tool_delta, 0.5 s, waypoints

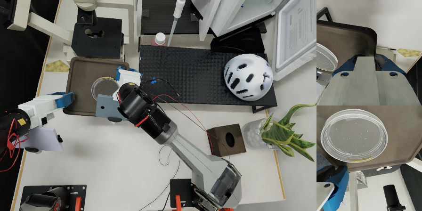R -30 633 278, -12 81 58, -98 -18 6, 11. L -217 635 184, 25 84 48, -96 26 5, 12. Camera 854, 12 96 25, 99 -13 0

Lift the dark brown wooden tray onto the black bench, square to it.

R480372478496500498489 L517368528499497499488
